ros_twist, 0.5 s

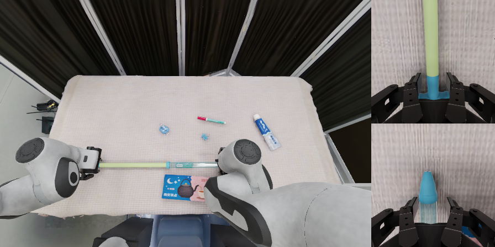R 375 -155 25, 0 0 -100, -100 -8 0, 46. L 333 402 26, 0 0 -100, -100 -7 0, 40. Camera 281 -1 749, 37 3 -93, 8 -100 0

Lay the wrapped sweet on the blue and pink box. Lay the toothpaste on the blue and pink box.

right_twist: {linear: {x: 0.045, y: -0.048, z: 0.153}, angular: {x: 0.01, y: 0.00, z: -0.24}}
right_gripper: {position: 0.057}
left_twist: {linear: {x: 0.041, y: -0.057, z: 0.157}, angular: {x: 0.00, y: 0.01, z: -0.11}}
left_gripper: {position: 0.050}
